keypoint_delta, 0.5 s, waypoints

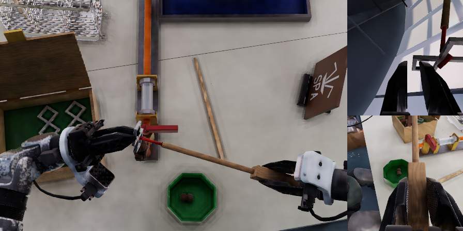R 156 773 157, -88 42 22, 24 -1 97, 20. L -64 694 201, 93 -37 6, 24 71 67, 15. Camera 930, 0 95 32, 100 0 0

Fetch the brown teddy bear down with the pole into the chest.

R500500500505500519495500481 L500500499495489493502510513
